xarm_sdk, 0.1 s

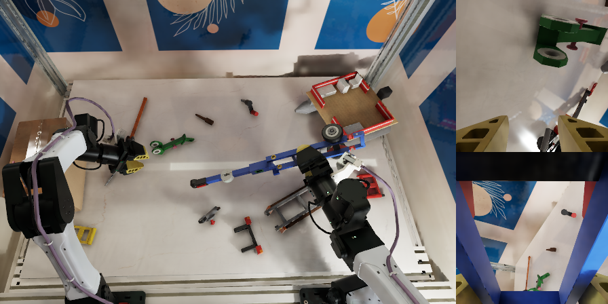R 323 -212 217, 95 28 -16, -4 -40 -92, 64. L 401 238 55, 15 -75 -65, 38 -56 74, 35. Camera -37 -10 905, 48 -1 -88, -2 -100 0
right.set_servo_cartesian([323.3, -212.5, 216.9, -100.2, -21.5, -70.0])
right.set_gripper_position(584)
left.set_servo_cartesian([401.3, 238.5, 55.0, 131.3, 11.5, 21.3])
left.set_gripper_position(324)

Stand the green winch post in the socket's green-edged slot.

right.set_servo_cartesian([324.1, -213.4, 217.9, -99.8, -21.3, -70.6])
right.set_gripper_position(208)
left.set_servo_cartesian([435.7, 241.9, 53.8, 126.2, 0.5, 18.3])
left.set_gripper_position(330)
